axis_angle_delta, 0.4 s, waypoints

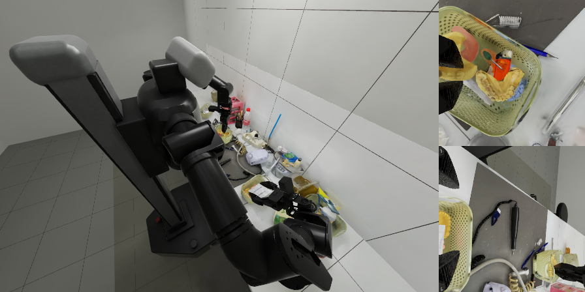R 272 -290 143, -14 84 -53, 99 17 0, 81. L 407 246 86, 0 0 -100, 77 64 0, 16. Camera -59 -503 810, 34 61 -71, 87 -49 0

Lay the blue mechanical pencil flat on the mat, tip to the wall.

right position: 0.0 0.0 0.0; gripper: 8.1
left position: 0.0 0.0 0.8; gripper: 2.6
